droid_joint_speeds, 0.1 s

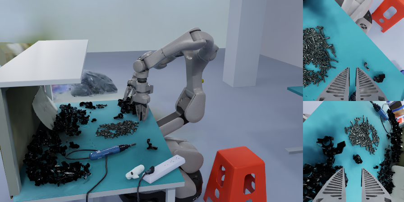R joints -84 -62 -15 -148 -27 -38 67, 461 -133 109, 51 34 -79, 79 18 59, 49. L joints -49 46 153 -98 -15 -22 -57, 488 272 130, 1 -1 -100, -58 81 -1, 18. Camera 987 1732 810, -34 -88 -34, -93 36 0

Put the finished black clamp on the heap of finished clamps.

[1.25, -0.06, -1.08, 0.38, 0.13, 0.34, 0.29, 0.59, 0.00, 0.00, 0.00, 0.00, 0.00, 0.00, 0.00, 0.84]
